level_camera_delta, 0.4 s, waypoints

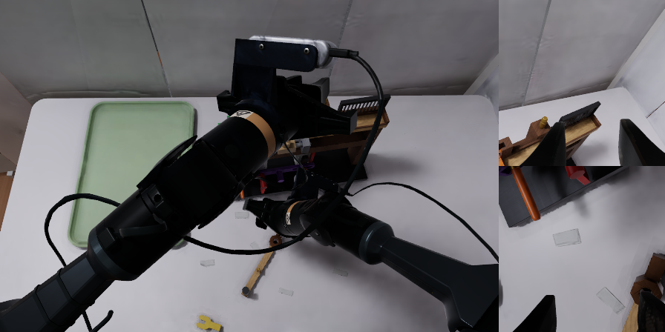R 45 761 228, -31 92 25, 90 37 -23, 47. L 73 402 289, 54 40 74, 84 -36 -41, 31. Camera 864, 0 91 41, 100 0 0

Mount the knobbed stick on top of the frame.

R509532482471524476501 L501503503500500502501
